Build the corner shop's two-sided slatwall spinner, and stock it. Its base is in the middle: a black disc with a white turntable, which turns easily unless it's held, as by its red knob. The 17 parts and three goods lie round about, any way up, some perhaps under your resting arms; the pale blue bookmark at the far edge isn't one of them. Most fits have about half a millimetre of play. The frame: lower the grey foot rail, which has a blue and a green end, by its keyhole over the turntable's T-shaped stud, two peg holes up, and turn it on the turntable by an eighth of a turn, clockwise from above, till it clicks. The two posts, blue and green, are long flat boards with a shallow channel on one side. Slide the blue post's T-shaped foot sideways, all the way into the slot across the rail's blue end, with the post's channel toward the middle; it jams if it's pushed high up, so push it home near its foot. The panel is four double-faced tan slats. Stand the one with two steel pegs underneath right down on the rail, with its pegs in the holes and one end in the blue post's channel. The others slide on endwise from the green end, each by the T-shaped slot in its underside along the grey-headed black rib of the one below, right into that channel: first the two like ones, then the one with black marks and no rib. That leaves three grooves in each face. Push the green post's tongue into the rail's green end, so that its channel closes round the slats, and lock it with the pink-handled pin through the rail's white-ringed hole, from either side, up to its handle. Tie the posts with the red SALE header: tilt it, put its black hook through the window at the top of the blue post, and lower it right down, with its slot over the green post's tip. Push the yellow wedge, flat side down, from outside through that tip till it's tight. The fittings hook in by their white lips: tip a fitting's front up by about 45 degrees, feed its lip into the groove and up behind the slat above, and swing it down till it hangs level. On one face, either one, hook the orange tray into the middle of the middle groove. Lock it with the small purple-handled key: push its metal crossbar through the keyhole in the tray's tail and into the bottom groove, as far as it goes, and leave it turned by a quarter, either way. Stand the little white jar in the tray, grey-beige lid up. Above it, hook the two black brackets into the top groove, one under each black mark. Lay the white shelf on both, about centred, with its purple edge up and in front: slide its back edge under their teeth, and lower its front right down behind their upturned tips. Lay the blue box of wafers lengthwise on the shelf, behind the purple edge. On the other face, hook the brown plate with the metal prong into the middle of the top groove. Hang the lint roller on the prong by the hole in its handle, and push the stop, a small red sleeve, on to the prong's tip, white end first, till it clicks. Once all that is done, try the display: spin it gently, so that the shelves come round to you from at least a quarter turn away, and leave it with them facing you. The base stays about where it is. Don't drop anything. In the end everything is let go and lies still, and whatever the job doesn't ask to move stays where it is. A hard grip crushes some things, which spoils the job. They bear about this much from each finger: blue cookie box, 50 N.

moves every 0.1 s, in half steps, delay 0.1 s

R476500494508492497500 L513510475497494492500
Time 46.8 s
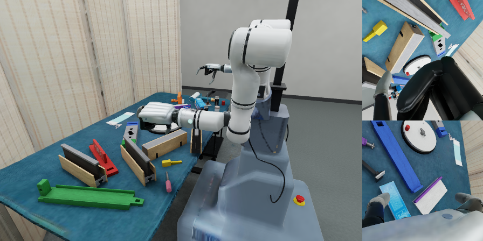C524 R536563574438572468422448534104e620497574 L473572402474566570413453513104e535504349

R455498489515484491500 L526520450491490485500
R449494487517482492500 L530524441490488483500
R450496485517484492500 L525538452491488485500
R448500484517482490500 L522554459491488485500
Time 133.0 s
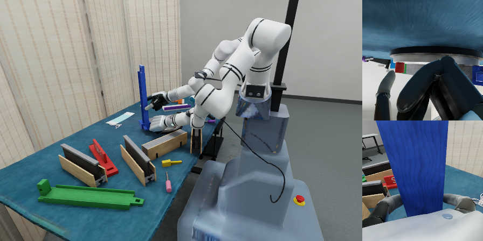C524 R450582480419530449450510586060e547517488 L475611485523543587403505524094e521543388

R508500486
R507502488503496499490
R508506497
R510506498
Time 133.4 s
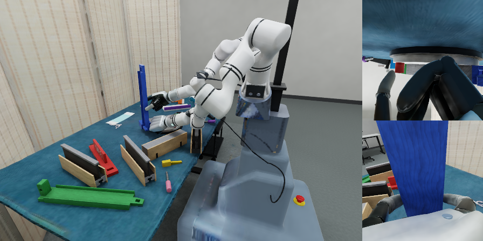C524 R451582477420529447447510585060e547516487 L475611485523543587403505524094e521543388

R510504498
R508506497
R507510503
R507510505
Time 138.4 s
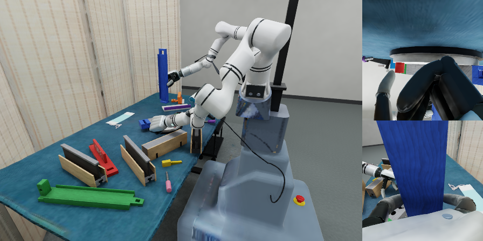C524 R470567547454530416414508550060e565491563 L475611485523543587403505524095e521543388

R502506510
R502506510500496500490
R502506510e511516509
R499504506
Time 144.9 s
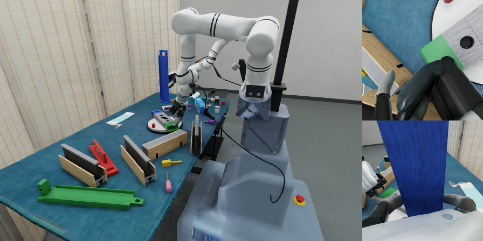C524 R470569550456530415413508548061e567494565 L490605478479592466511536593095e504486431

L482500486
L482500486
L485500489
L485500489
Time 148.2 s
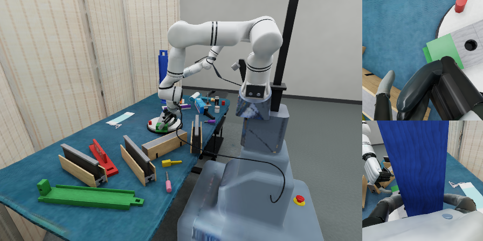C524 R470569550456530415413508548061e567494565 L475605471454589494537525590095e498497412

L469502491
L469504495
L473504497
L486504498
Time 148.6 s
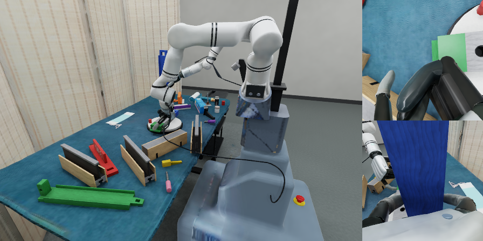C524 R470569550456530415413508548061e567494565 L468605469454589494537525590095e498498413

L489502500
L488504502
L487504501
L490502502
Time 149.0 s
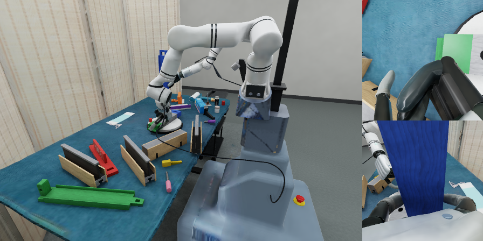C524 R470569550456530415413508548061e567494565 L465605469454589494537525590095e498499414

L490502502
L491502505
L494502504
L496502505
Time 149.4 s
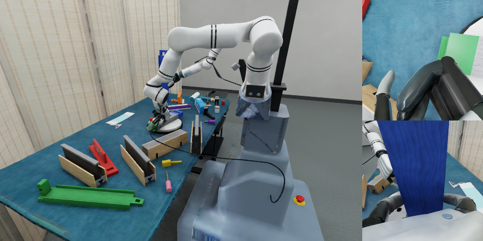C524 R470569550456530415413508548061e567494565 L462606469454588494536525590094e498500414

L498502504
L503502503
L506502502
L506502502
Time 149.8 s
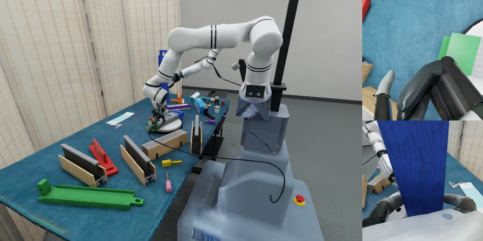C524 R470569550456530415413508548061e567494565 L461606470454588494537525590094e498501414

L504502502
L503502503
L504502502
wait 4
L525492502501498498500
L549484502502494496500
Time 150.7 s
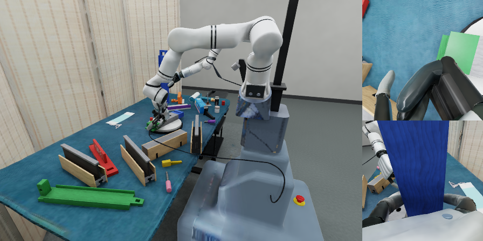C524 R470569550456530415413508548061e567494565 L463606470454588494537525589094e498500414

L546474515507480490500
L531468524511468485500
L517470531512464483500
L511476531512466483500
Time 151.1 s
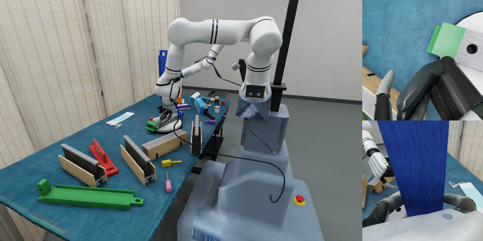C524 R470569550456530415413508548061e567494565 L471601473461592492524518595094e498494412

L506482531512466483495
L504486532512466483495
L501490533512466483500
L505492535512468483500
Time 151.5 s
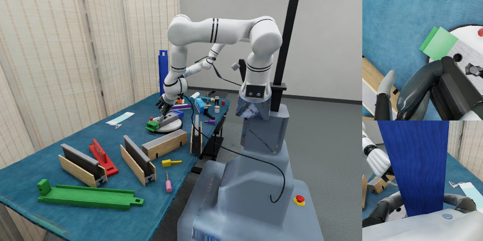C524 R470569550456530415413508548061e567494565 L472597480474596492502509600091e498493412

L503494534512468483500
L500494535513466484500
L500496535512466483500
L501496533512468483500
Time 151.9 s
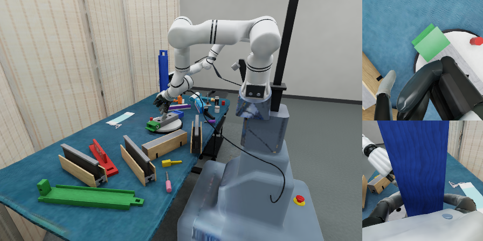C524 R470569550456530415413508548061e567494565 L472597486487599495478502598091e499495417

L497496533513468486500
L495498533513466486500
L497500533512468483500
L497502533512468483500
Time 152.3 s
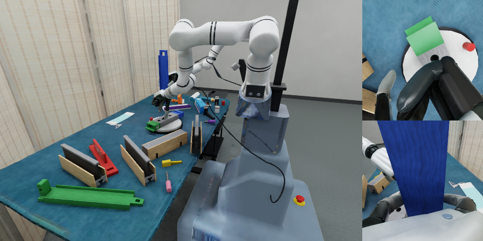C524 R470569550456530415413508548061e567494565 L471596492499600502455498589091e500496424

L495504531511466485500
L498506530513466486500
L498506530513468486500
L497508527511468485500
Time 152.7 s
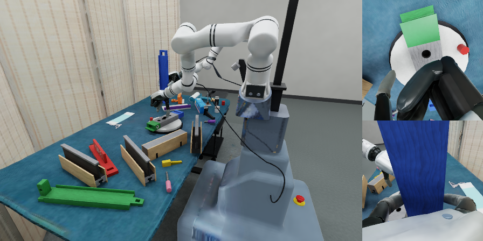C524 R470569550456530415413508548061e567494565 L470598498509599511435498576091e503499431

L500514524511470485500
L503522523510472487500
L506530516505484493500
L506530511
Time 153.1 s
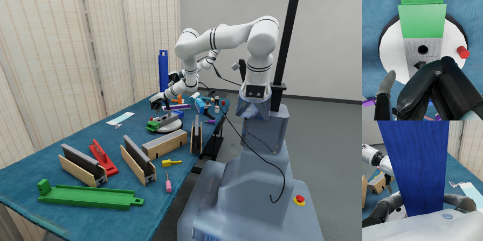C524 R470569550456530415413508548061e567494565 L471601503516597520421500562091e505503436

L504528506
L501524503
L502520501
L502514501
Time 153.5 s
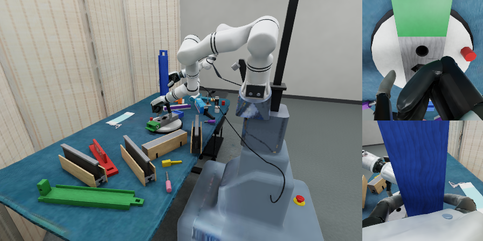C524 R470569550456530415413508548061e567494565 L472606505515597520421500561091e507509438

L500512500
L502514501
L502516501
L502516501
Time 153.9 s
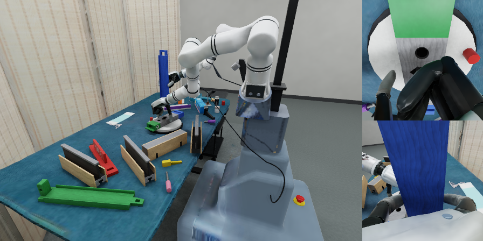C524 R470569550456530415413508548061e567494565 L472609505515597520421500561091e508511439

L501510498
L499504497
L499500497501498498460
L499500497501498498460
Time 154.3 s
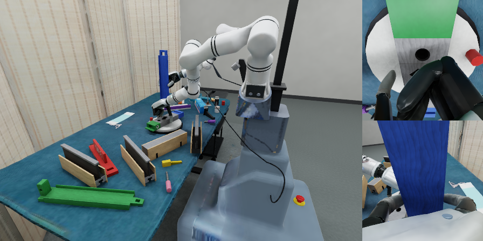C524 R470569550456530415413508548061e567494565 L472610505516597520421500561077e508512439

L498500499500500500460
L498500499500500500460
L498500499500500500460
hold
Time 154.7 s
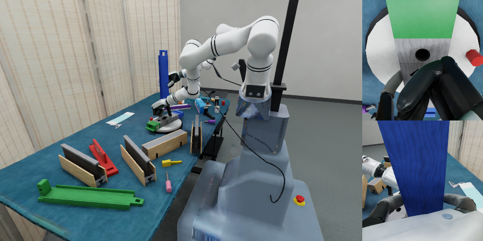C524 R470569550456530415413508548061e567495564 L473610505516597520421500561064e508512439

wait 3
R506522481500504500490
R511542464500506500490
R515548454494508498490
R508526475496506500490
R508516482
